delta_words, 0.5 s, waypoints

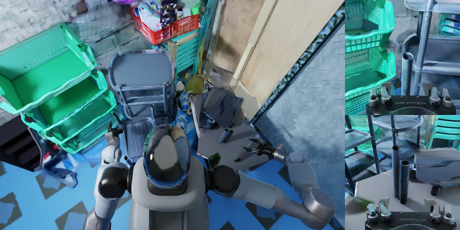R 478 1206 436, -61 58 54, 66 -1 75, 69. L -367 1191 581, -14 45 88, 99 -2 17, 63. Camera 1370, 0 88 47, 100 0 0

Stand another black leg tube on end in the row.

R right 1 up 1 near 1 tipaway 0 open 1 L left 2 down 9 away 11 cw 1 tipleft 1 close 1
